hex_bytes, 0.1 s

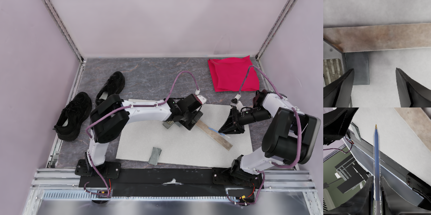R 245 734 298, -77 63 1, 61 75 -25, 9. L 105 802 381, 41 83 37, 70 -2 -71, 60. Camera 851, -2 87 50, 100 3 0

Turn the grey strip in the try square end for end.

800800800800800800FFF7F17FE8077FB7FB7F9407
